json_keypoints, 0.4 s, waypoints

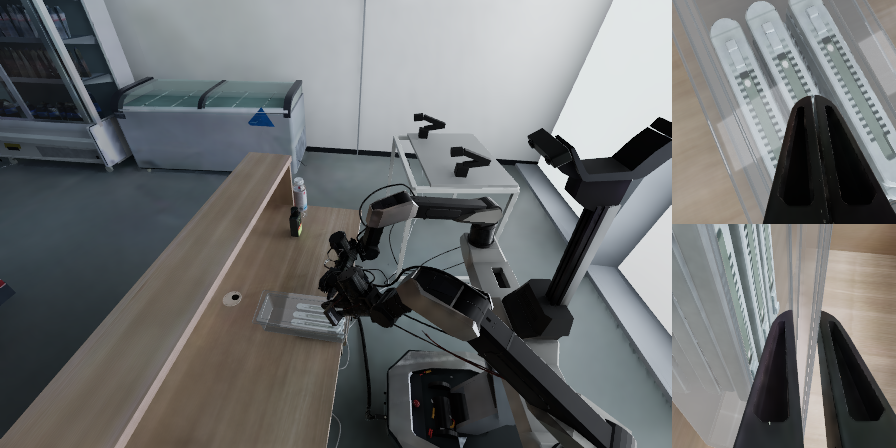R 504 -53 90, 28 94 -20, 4 19 98, 8. L 510 13 137, 70 -37 -61, -46 -89 1, 0. Camera 422 538 864, 8 -78 -62, -99 -11 0
{"right": {"points": [470.5, -166.2, 113.1, 503.2, -55.9, 76.1, 504.3, -50.6, 103.2]}, "left": {"points": [426.0, 57.1, 210.4, 505.5, 4.4, 136.9, 514.7, 22.1, 136.8]}}

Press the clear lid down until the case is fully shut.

{"right": {"points": [464.8, -171.5, 109.1, 496.8, -60.7, 74.6, 497.9, -56.7, 94.1]}, "left": {"points": [459.8, 63.6, 178.7, 539.5, 1.6, 113.0, 550.1, 18.6, 113.0]}}
